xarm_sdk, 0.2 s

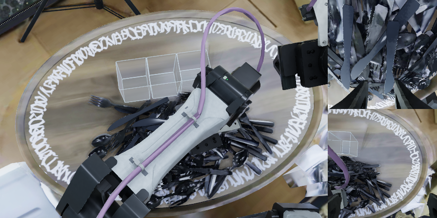R 276 -277 305, 49 0 -87, 0 -100 0, 90. L 232 -73 107, 5 20 -98, -99 -15 -8, 27. Camera 68 12 805, 32 -7 -95, -21 -98 0
right.set_servo_cartesian([275.9, -277.2, 304.8, 179.8, -29.4, 0.2])
right.set_gripper_position(850)
left.set_servo_cartesian([232.3, -72.9, 106.7, -175.2, 10.7, -80.5])
left.set_gripper_position(259)

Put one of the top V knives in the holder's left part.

left.set_servo_cartesian([226.8, -68.2, 102.7, -176.3, 12.9, -81.2])
left.set_gripper_position(250)
